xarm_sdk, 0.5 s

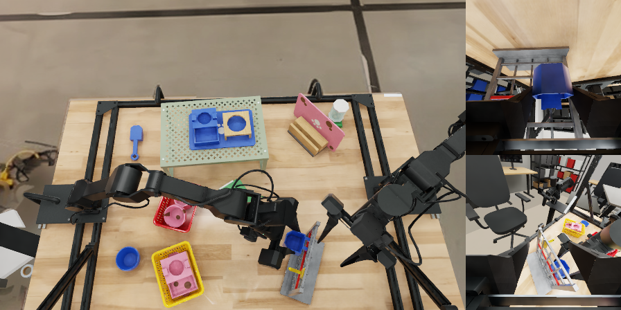R -195 -205 268, -53 67 -51, 73 67 12, 64. L -144 -151 108, -25 -66 -71, 93 -36 0, 54. Camera -308 7 1020, 43 0 -90, -2 -100 -2
right.set_servo_cartesian([-195.0, -204.6, 268.3, 166.9, -58.1, 143.5])
right.set_gripper_position(685)
left.set_servo_cartesian([-144.1, -150.7, 108.4, -179.9, 44.8, 69.2])
left.set_gripper_position(574)

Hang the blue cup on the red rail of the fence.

right.set_servo_cartesian([-195.1, -204.7, 268.3, 166.9, -58.1, 143.6])
right.set_gripper_position(694)
left.set_servo_cartesian([-145.9, -155.9, 102.0, -179.9, 44.8, 69.5])
left.set_gripper_position(144)
